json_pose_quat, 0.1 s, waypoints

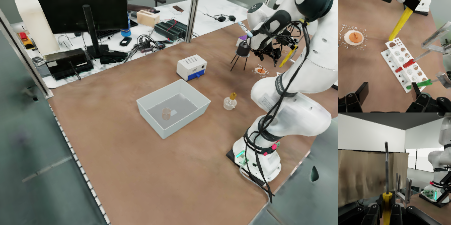R 224 -84 286, -83 55 0, 55 83 5, 16. L 265 76 228, -35 -52 -78, -93 8 36, 78. Camera -57 1133 788, 48 -45 -76, -62 -78 7
{"right": {"position": [0.224, -0.084, 0.286], "rotation": [0.671, -0.187, -0.683, -0.219], "gripper": 0.016}, "left": {"position": [0.265, 0.076, 0.228], "rotation": [0.325, 0.676, -0.659, 0.060], "gripper": 0.078}}

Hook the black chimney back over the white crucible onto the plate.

{"right": {"position": [0.207, -0.088, 0.262], "rotation": [0.693, -0.190, -0.665, -0.205], "gripper": 0.000}, "left": {"position": [0.266, 0.075, 0.229], "rotation": [0.327, 0.675, -0.658, 0.063]}}
